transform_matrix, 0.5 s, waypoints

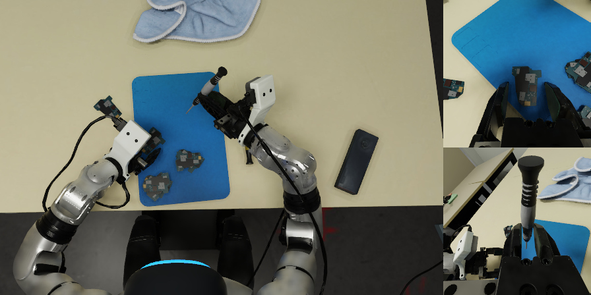R 379 -39 166, 69 67 -28, 51 -72 -48, 14. L 317 82 19, 55 -50 -67, -67 -74 1, 47. Camera 154 -1 855, 18 -9 -98, -2 -100 9
right matrix: 0.522 0.508 0.686 0.379 -0.188 -0.715 0.673 -0.039 0.832 -0.480 -0.278 0.166; gripper: 0.014
left matrix: 0.500 -0.669 0.550 0.317 -0.444 -0.743 -0.500 0.082 0.744 0.006 -0.668 0.019; gripper: 0.047

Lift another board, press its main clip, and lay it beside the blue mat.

right matrix: 0.521 0.508 0.686 0.379 -0.188 -0.716 0.673 -0.039 0.833 -0.479 -0.277 0.166; gripper: 0.000
left matrix: 0.491 -0.669 0.557 0.320 -0.441 -0.743 -0.503 0.079 0.751 0.001 -0.660 0.017
